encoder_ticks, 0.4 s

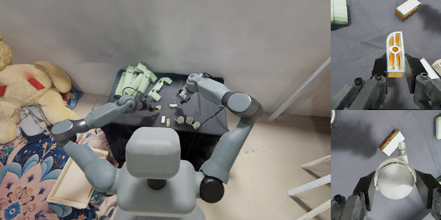R joints -116 -65 68 82 28 13 -41, 623 -108 114, 32 23 -92, 56 74 38, 49. L joints -20 -38 59 -101 -104 43 -11, 570 57 70, 41 -53 -74, -62 -76 20, 19. Camera -165 -42 1115, 57 3 -82, 4 -100 0
727,1304,2823,2981,2371,2200,1576,49,1815,1615,2722,902,869,2534,1921,19

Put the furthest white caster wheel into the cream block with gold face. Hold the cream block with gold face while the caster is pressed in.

765,1325,2841,3131,2260,2071,1744,7,1671,1596,2887,1013,950,2540,2204,0
